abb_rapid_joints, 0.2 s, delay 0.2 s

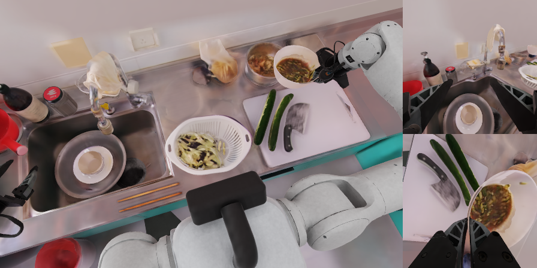R joints -114 7 114 -84 7 -25 74, 409 -491 412, 26 11 -96, 90 33 28, 3. L joints 132 -38 -148 -87 -48 13 -67, 359 501 463, 83 -48 -28, -50 -86 -1, 82. Camera 30 52 1140, 37 -11 -92, -29 -96 0
T_ROB_R: MoveAbsJ [-114.1,7.2,113.5,-83.5,6.7,-25.4,73.7], vmax, fine, tool0;
T_ROB_R: g_MoveTo 2.8;
T_ROB_L: MoveAbsJ [132.1,-37.8,-148.0,-86.7,-47.6,12.8,-67.3], vmax, fine, tool0;
T_ROB_L: g_MoveTo 82.2;

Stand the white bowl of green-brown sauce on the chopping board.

T_ROB_R: MoveAbsJ [-110.6,-0.7,113.6,-73.6,0.2,-28.5,77.1], vmax, fine, tool0;
T_ROB_R: g_MoveTo 0.0;
T_ROB_L: MoveAbsJ [132.3,-37.7,-148.0,-86.7,-47.8,12.8,-67.3], vmax, fine, tool0;
